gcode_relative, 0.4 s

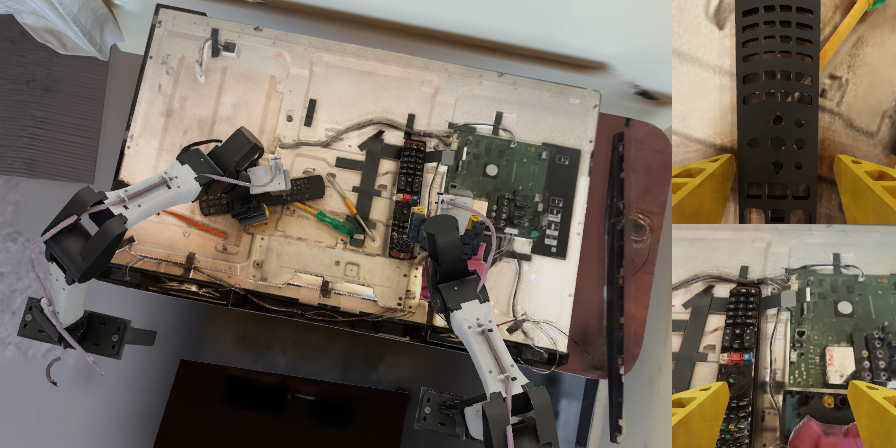R 360 -261 124, 72 6 -69, 9 -100 1, 79. L 340 102 17, 5 -41 -91, -92 -37 11, 66. Camera 57 -118 1471, 18 4 -98, 22 -98 0

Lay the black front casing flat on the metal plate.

T1 G91 G1 X-0.3 Y0.0 Z-1.0 A0.0 B0.1 C0.1 S79.5
T2 G91 G1 X-0.2 Y0.1 Z0.3 A0.1 B0.1 C0.0 S41.4
